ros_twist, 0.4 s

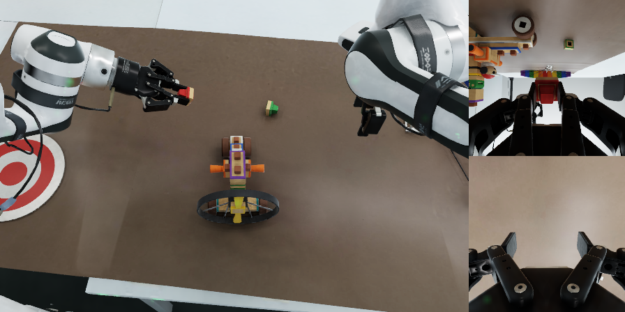R 477 -210 206, -3 -3 -100, 100 3 -3, 75. L 528 186 176, 10 -87 -49, 99 11 1, 31. Camera -7 8 859, 49 6 -87, 10 -99 -1

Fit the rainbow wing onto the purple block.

right_twist: {linear: {x: 0.052, y: -0.094, z: -0.033}, angular: {x: -0.23, y: 0.00, z: -0.04}}
right_gripper: {position: 0.075}
left_twist: {linear: {x: 0.000, y: 0.000, z: 0.000}, angular: {x: 0.00, y: 0.00, z: 0.00}}
left_gripper: {position: 0.001}
